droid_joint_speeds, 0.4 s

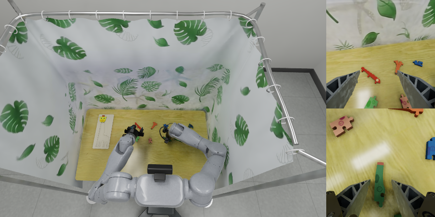R joints -32 -57 3 -83 49 54 16, 431 -36 29, 14 26 -95, 89 -46 0, 35. L joints 98 -55 -81 -126 -52 53 28, 447 188 181, 77 -14 -62, -18 -98 1, 64. Camera -84 -14 1407, 50 1 -87, 3 -100 0

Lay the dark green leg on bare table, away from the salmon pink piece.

[0.08, -0.05, -0.21, 0.10, 0.14, -0.12, -0.06, 0.66, -0.28, 0.12, 0.25, 0.16, -0.28, 0.02, 0.16, 0.56]
